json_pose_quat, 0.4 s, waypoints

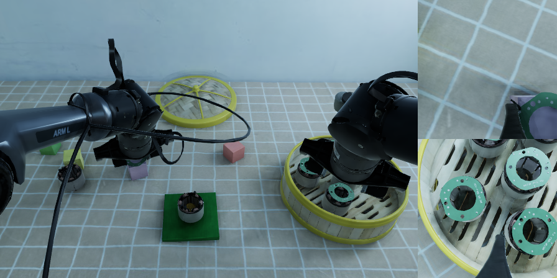R 360 -206 123, 41 -27 -87, -53 -85 1, 59. L 482 164 46, 44 20 -87, 38 -93 -2, 42. Camera 11 20 514, 75 -1 -67, -1 -100 1
{"right": {"position": [0.360, -0.206, 0.123], "rotation": [0.073, 0.930, -0.267, 0.243], "gripper": 0.059}, "left": {"position": [0.482, 0.164, 0.046], "rotation": [0.056, -0.950, -0.185, -0.244], "gripper": 0.042}}

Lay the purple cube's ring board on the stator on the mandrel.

{"right": {"position": [0.359, -0.206, 0.122], "gripper": 0.060}, "left": {"position": [0.471, 0.158, 0.074], "rotation": [0.048, -0.956, -0.153, -0.244], "gripper": 0.034}}
